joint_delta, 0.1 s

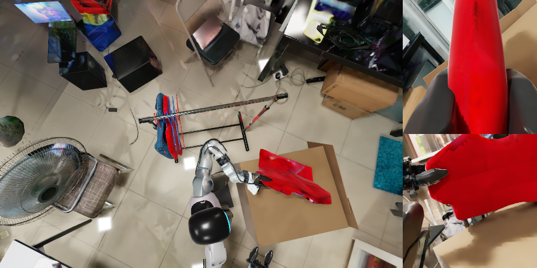R joints 20 -44 -20 8 68 8 79, 221 -237 197, 62 76 20, 77 -54 -33, 71. L joints -50 73 -65 -42 -47 22 39, 329 68 218, 90 -42 -8, -38 -72 -58, 22. Camera 18 209 1222, 4 18 -98, 97 -23 0

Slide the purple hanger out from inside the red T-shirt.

R463476464577499465559501 L489517562526420452491478
